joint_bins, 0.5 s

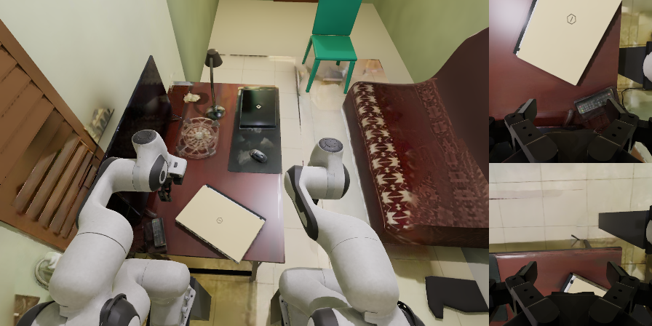R joints 0 -39 0 -154 0 114 48, 336 -273 300, -1 -1 -100, -100 5 1, 85. L joints -1 -41 1 -153 0 112 48, 331 270 318, 1 -1 -100, -100 6 -1, 85. Camera -135 -46 1211, 56 3 -83, 5 -100 -1

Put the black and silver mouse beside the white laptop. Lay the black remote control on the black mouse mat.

129 169 138 148 137 151 155 255 126 128 141 118 134 135 163 255
